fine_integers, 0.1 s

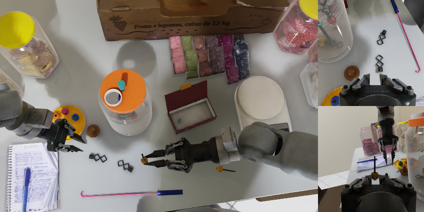R 245 59 113, 7 97 -23, 97 -12 -20, 17. L 329 243 52, -19 -42 -89, -94 35 4, 23. Camera 100 53 980, 32 -6 -95, -17 -99 0
24539,5917,11343,-15386,-11600,-9938,1695,32938,24304,5216,15512,-22177,3355,2271

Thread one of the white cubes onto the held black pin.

24520,5917,11331,-15399,-11593,-9936,180,35349,26987,5555,17038,-21790,3264,2389
